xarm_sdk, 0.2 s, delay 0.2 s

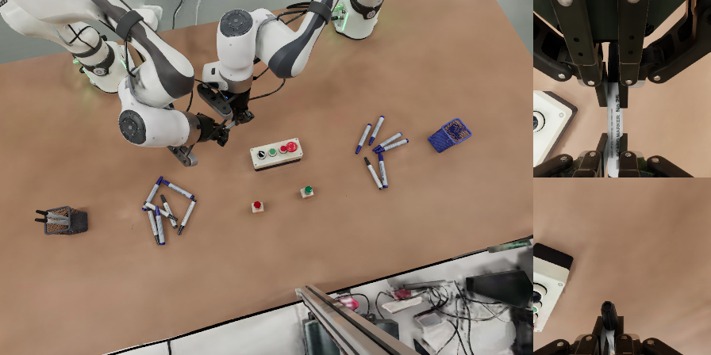R 422 -132 160, -28 47 -84, -85 -52 0, 13. L 394 -86 154, 8 -14 -99, -85 -52 0, 13. Camera 827 -93 951, -26 7 -96, 24 97 0
right.set_servo_cartesian([421.6, -131.7, 159.8, -179.7, 33.3, -58.6])
right.set_gripper_position(130)
left.set_servo_cartesian([394.1, -86.4, 153.7, 179.9, -9.3, -58.7])
left.set_gripper_position(130)

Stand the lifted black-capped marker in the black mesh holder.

right.set_servo_cartesian([421.4, -131.6, 159.9, -179.8, 33.3, -58.6])
right.set_gripper_position(0)
left.set_servo_cartesian([394.8, -85.4, 156.0, 179.8, -9.2, -58.1])
left.set_gripper_position(287)
